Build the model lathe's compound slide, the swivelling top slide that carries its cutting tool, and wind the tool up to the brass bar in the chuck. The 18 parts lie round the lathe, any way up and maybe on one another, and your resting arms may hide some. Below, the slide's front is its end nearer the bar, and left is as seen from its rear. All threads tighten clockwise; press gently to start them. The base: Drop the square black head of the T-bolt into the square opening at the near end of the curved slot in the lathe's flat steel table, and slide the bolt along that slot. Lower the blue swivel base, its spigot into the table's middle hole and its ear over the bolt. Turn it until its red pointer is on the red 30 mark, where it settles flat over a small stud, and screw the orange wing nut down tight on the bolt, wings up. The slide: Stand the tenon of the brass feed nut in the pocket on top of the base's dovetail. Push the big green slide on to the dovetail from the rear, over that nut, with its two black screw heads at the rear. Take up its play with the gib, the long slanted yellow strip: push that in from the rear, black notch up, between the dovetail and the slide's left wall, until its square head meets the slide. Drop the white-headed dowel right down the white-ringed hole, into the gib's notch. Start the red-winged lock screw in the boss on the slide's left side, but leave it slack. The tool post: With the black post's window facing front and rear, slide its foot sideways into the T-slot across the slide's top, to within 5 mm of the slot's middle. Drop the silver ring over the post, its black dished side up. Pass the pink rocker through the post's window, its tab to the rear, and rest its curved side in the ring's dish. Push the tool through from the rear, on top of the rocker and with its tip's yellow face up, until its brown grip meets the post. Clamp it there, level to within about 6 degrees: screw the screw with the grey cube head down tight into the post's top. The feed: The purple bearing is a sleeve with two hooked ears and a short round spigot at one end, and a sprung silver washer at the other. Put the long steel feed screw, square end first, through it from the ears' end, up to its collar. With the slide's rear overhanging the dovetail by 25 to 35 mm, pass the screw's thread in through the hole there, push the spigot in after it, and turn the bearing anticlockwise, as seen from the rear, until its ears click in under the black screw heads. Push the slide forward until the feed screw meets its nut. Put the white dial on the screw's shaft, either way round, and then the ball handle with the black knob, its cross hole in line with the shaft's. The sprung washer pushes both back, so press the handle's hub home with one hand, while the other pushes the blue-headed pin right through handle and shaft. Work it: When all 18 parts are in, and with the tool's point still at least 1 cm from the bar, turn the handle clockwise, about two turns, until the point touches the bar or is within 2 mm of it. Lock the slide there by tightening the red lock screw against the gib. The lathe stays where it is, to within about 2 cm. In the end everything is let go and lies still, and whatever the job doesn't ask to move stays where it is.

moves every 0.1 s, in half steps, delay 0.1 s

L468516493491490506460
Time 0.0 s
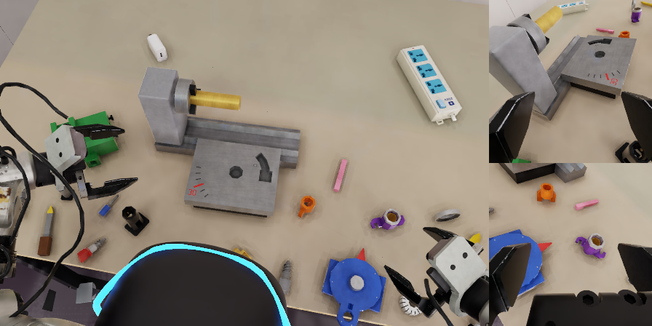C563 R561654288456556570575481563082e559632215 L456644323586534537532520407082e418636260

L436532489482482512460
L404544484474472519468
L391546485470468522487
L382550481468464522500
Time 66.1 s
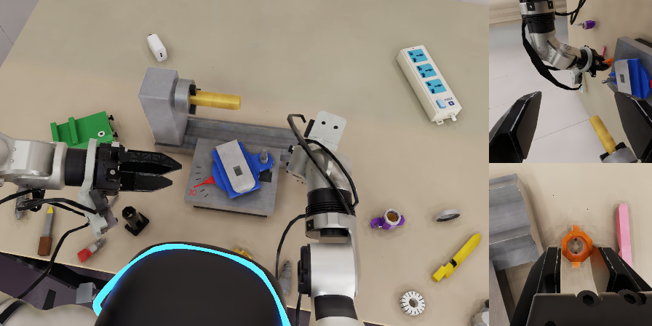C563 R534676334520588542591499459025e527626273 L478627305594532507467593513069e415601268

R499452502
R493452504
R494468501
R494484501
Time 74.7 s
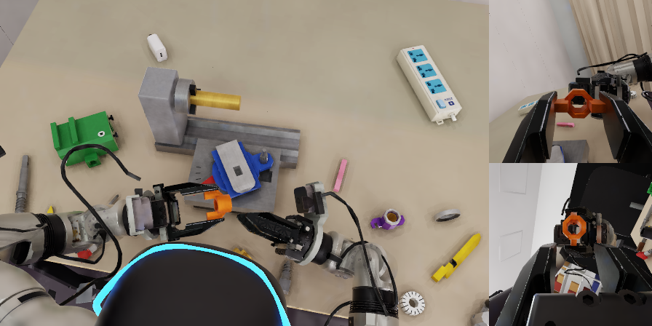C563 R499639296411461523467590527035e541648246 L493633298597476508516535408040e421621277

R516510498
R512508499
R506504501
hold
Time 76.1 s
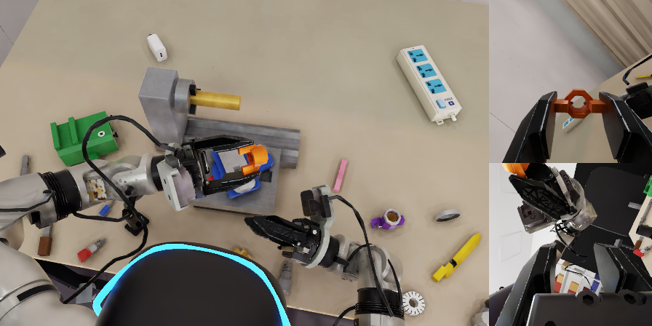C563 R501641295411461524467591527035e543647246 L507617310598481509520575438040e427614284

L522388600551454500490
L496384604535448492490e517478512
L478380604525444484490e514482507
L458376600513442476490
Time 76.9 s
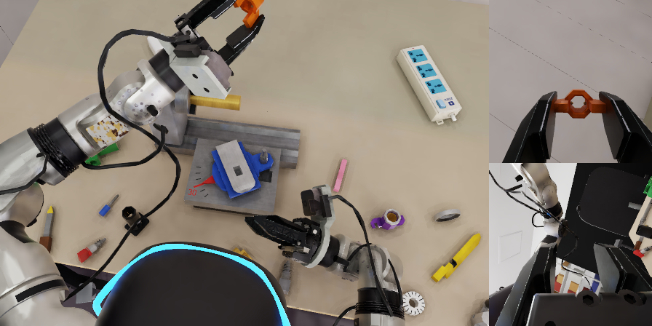C563 R501641296411461524468591527035e543647246 L502579345572462559554583487040e434604289

L432458592462444460490
L437504581447452459490
L446528568441460459490
L454550556437466461490
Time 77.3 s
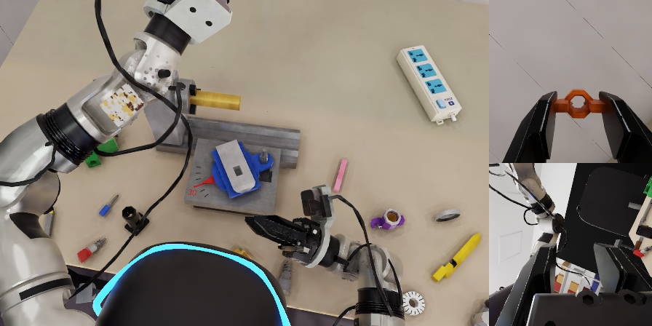C563 R501641296411461524468591527035e543647246 L493577358546468583572568487040e438602291

L460558547435470462490
L471570532434474464490
L478576522432476467490e536508512
L499588496430482474490e538510512
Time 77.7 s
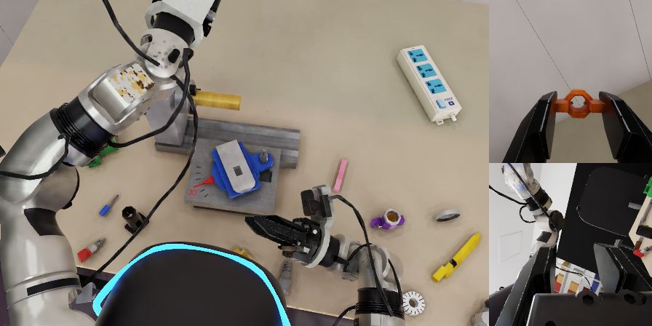C563 R501641296411461524468591527035e543647246 L487590366525496597587545479040e443603293

L513598476427484478490
L531606449430492490490
L549608431431498496490
L559604418436504499490
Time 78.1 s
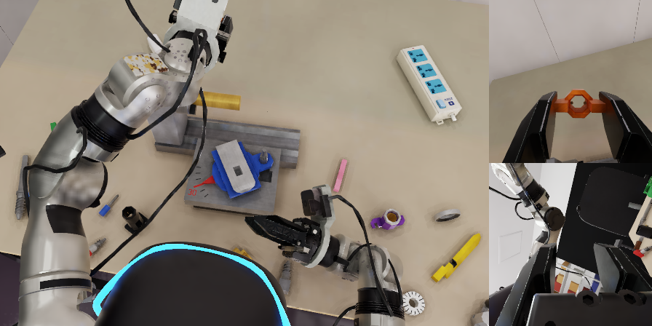C563 R501641296411461524468591527035e543647246 L490608362518535592593525473040e450606295

L562602413436504501490
L562600413438504500490
L562600413438504500490e571550495
L560596416440504500490e579558487
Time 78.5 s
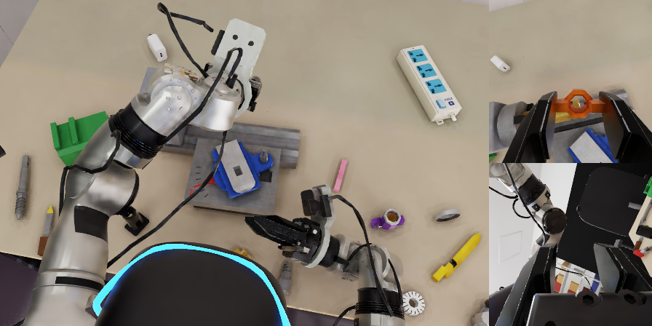C563 R501641296411461524468591527035e543647246 L501628347518567572592514464040e458611295

L555590421442504499490
L532570451461502501490
L519562469478502501490
L506532490494502501490
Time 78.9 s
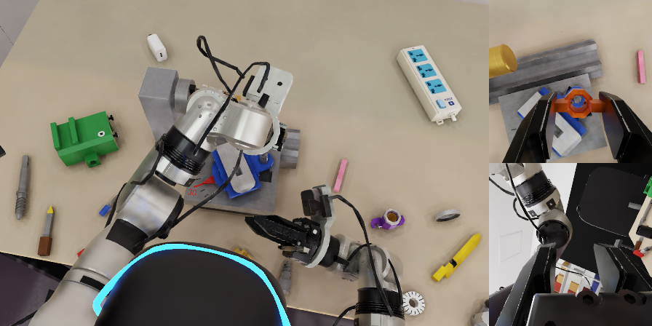C563 R501641296411461524468591527035e543647246 L510645334519586547592501460040e469620293

L507510496
L506494501
L506492501
L506492499
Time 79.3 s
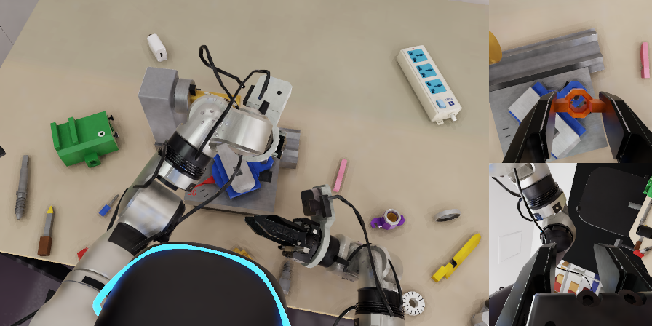C563 R501641296411461524468591527035e543647246 L510649333519587544592500460040e469622292

L504494499
L506492499
L504494499
L502496500
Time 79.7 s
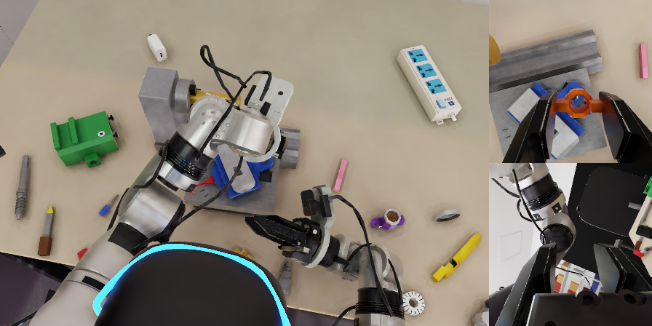C563 R501641296411461524468591527035e543647246 L510648333520587545591500460040e469622292

hold
hold
L500510502
L499522502
L497522503
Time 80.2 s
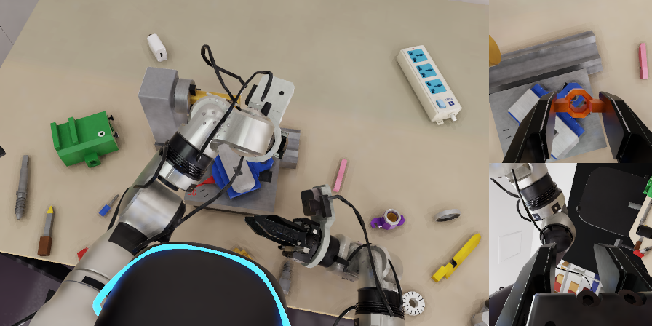C563 R501641296411461524468591527035e543647246 L511649333520587546591501459040e470622292

L495522503500498502490
L495522503
L495522503e506516492
L497518503e509514494
